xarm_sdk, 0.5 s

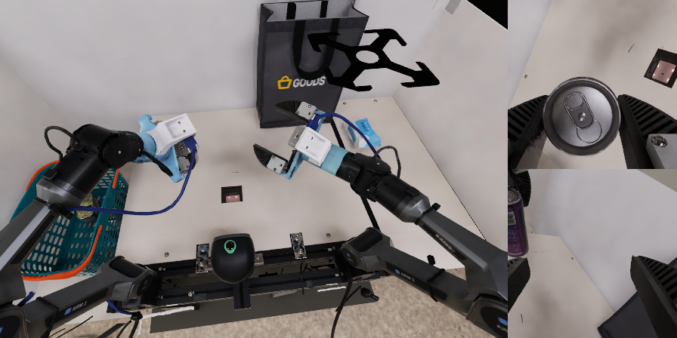R 257 -78 288, 70 71 -9, 64 -55 54, 92. L 272 141 223, 56 -29 -78, -81 -40 -43, 56. Camera -122 2 703, 54 -6 -84, -12 -99 0
right.set_servo_cartesian([257.2, -78.0, 287.7, 99.7, -57.0, 127.5])
right.set_gripper_position(838)
left.set_servo_cartesian([272.1, 140.9, 223.3, -151.0, -27.5, -78.0])
left.set_gripper_position(508)

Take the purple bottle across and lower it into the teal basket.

right.set_servo_cartesian([261.9, -84.8, 282.0, 101.4, -57.1, 124.4])
right.set_gripper_position(850)
left.set_servo_cartesian([288.9, 222.2, 246.3, -150.9, -31.8, -58.8])
left.set_gripper_position(134)
